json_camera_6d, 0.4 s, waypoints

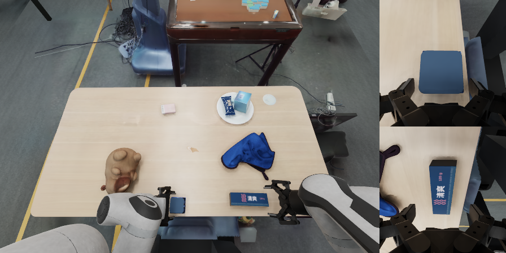R 308 291 619, -46 35 82, -1 92 -39, 85. L -74 344 691, 50 36 79, -3 92 -40, 85. Camera 794, -1 -39 -92
{"right": {"position": [0.308, 0.291, 0.619], "rotation": [0.889, 0.183, 0.419, -0.006, 0.920, -0.391], "gripper": 0.085}, "left": {"position": [-0.074, 0.344, 0.691], "rotation": [0.864, -0.175, -0.472, -0.030, 0.918, -0.396], "gripper": 0.085}}

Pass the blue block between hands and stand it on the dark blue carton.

{"right": {"position": [0.291, 0.282, 0.611], "rotation": [0.884, 0.188, 0.428, -0.006, 0.920, -0.391], "gripper": 0.085}, "left": {"position": [-0.074, 0.344, 0.691], "rotation": [0.863, -0.174, -0.474, -0.031, 0.918, -0.395], "gripper": 0.045}}
